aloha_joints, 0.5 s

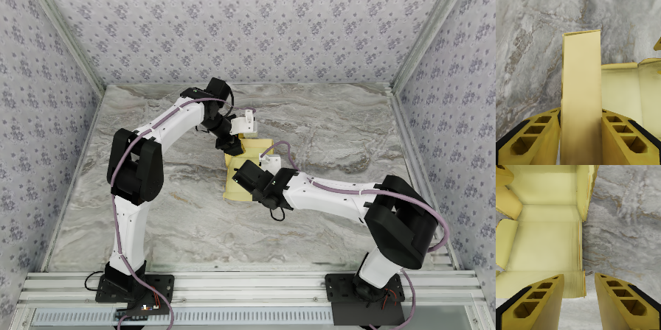R joints 55 97 60 -34 26 51, 267 -57 70, 53 -2 -85, -2 -100 2, 36. L joints -26 128 108 -55 31 63, 406 20 92, -2 -56 -83, -100 3 0, 36. Camera -112 -3 855, 50 1 -86, 0 -100 -1
[-0.460, 2.226, 1.882, -0.967, 0.548, 1.102, 0.39, 0.951, 1.685, 1.048, -0.600, 0.457, 0.884, 0.39]

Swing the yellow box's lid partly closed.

[-0.460, 2.226, 1.882, -0.967, 0.548, 1.102, 0.35, 0.950, 1.659, 1.053, -0.649, 0.451, 0.883, 0.40]
